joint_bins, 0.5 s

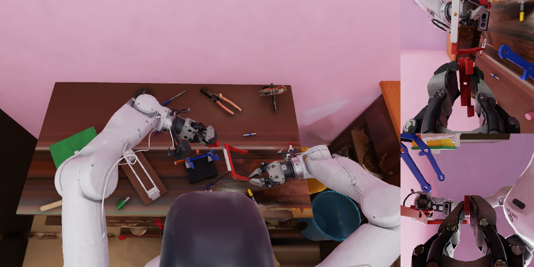R joints 41 -46 -79 -88 129 42 73, 360 -177 183, -17 95 -25, -98 -17 0, 6. L joints -30 -83 63 -57 47 12 78, 472 -42 269, -28 -91 -31, -18 37 -91, 16. Camera 78 14 1111, 45 -2 -90, -1 -100 1

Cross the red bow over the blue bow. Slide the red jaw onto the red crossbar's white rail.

128 128 128 128 128 128 128 0 134 124 114 147 146 130 141 0
